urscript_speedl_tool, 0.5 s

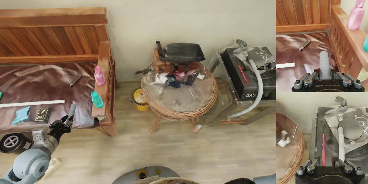R 672 677 523, -3 88 47, 100 0 6, 28. L -344 747 278, 4 60 80, 100 1 -5, 25. Camera 939, 0 87 49, 100 0 0

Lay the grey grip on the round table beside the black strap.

speedl(in_tool([-0.001, 0.001, 0.001, 0.00, 0.00, 0.00]), a=5) # right
rq_move(186) # right
speedl(in_tool([0.012, 0.209, -0.163, -0.78, 0.01, 0.55]), a=5) # left
rq_move(255) # left
